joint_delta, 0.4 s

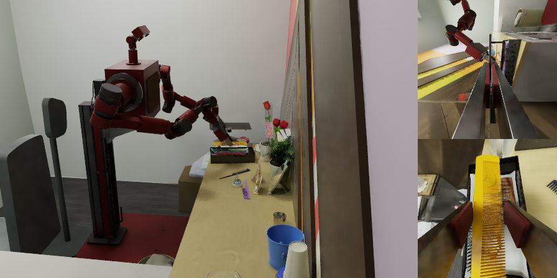R joints 157 -131 -137 -37 7 76 57, 470 235 107, 55 22 -80, 13 -98 -17, 39. L joints -82 -43 97 -67 41 -95 28, 362 503 138, 14 -99 -1, -1 1 -100, 2. Camera 564 -1837 882, -10 93 -34, 99 10 0

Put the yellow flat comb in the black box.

R482499485529495461507487 L500500500500500500500498
